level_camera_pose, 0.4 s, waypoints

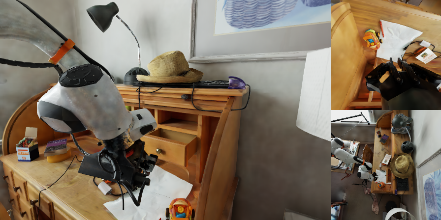R -67 282 454, 22 83 51, -92 1 38, 25. Camera 464, 0 20 98, 100 0 0
R483570363522583551408501538025

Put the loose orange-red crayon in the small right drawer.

R487582355523581554406504535025
